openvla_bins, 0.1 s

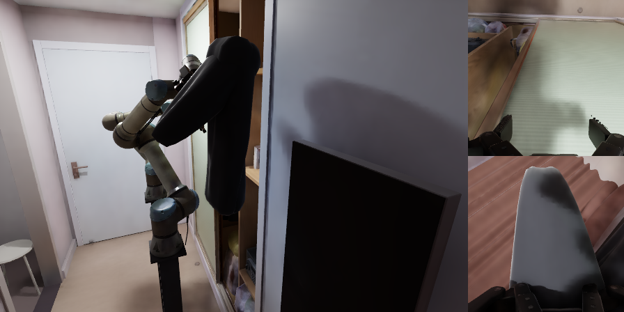R -113 -207 786, 22 59 -77, 60 54 59, 47. L -221 -178 1773, 43 80 41, -37 -26 89, 87. Camera 1765, 0 -96 -29

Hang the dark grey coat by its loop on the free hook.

129 130 123 126 128 128 23 128 128 128 128 128 128 255
